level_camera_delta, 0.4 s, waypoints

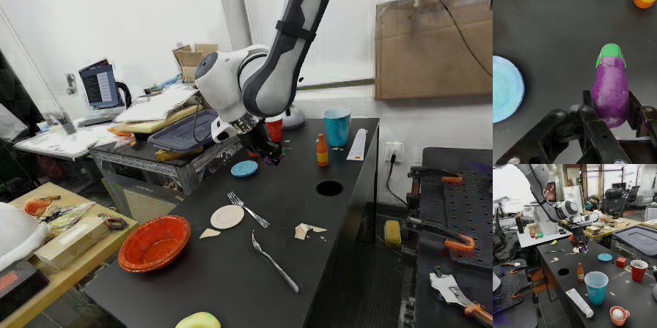R -4 360 661, 28 90 34, 73 4 -68, 35. Camera 452, -11 47 87, 98 22 0

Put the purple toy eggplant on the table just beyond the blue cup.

R541462535496499499465
